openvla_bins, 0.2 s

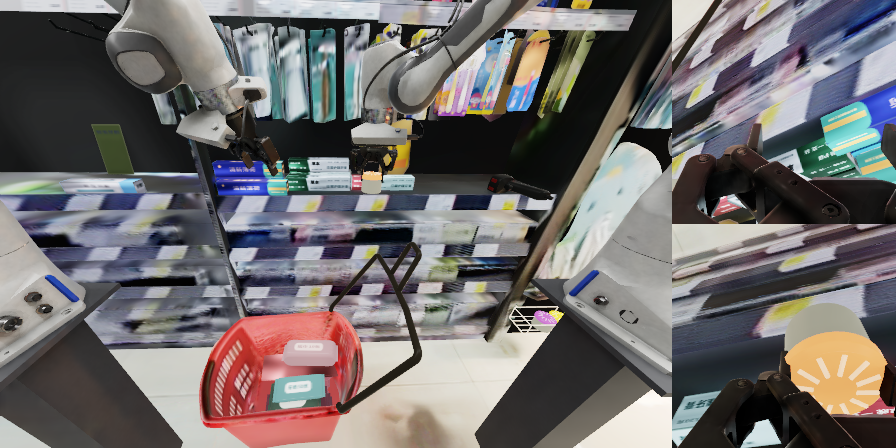R 119 -149 718, 5 78 63, -98 -9 18, 60. L -196 -142 583, 17 60 79, -85 -32 42, 88. Camera 268, 1 -88 -48

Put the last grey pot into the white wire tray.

128 127 127 129 129 128 58 128 128 128 128 128 128 254
